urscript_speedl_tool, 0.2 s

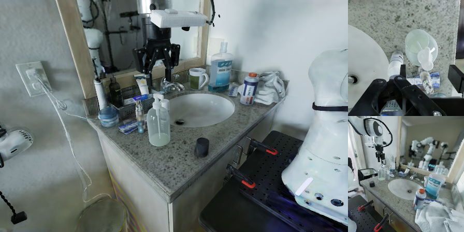R -46 161 484, -1 100 1, -77 0 -63, 62. Camera 379, -1 50 87, 100 1 0

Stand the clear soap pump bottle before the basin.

speedl(in_tool([0.000, 0.003, 0.002, 0.00, 0.00, 0.00]), a=5)
rq_move(75)
